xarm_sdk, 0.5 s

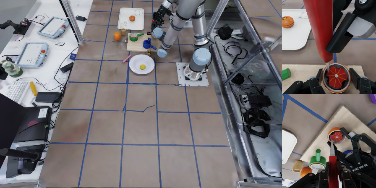R 327 -88 142, 49 33 -81, -58 82 -2, 18. L 317 -81 48, 1 -77 -64, -100 -1 0, 58. Camera 462 1122 1000, -2 -48 -88, -100 -1 3
right.set_servo_cartesian([327.1, -88.4, 142.4, -178.5, 36.0, -143.8])
right.set_gripper_position(191)
left.set_servo_cartesian([317.2, -81.1, 48.1, 179.9, -50.0, -89.4])
left.set_gripper_position(600)

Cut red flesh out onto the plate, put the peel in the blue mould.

right.set_servo_cartesian([328.9, -82.8, 146.4, -178.5, 37.6, -154.0])
right.set_gripper_position(0)
left.set_servo_cartesian([317.3, -80.9, 48.0, 179.9, -50.0, -89.4])
left.set_gripper_position(187)
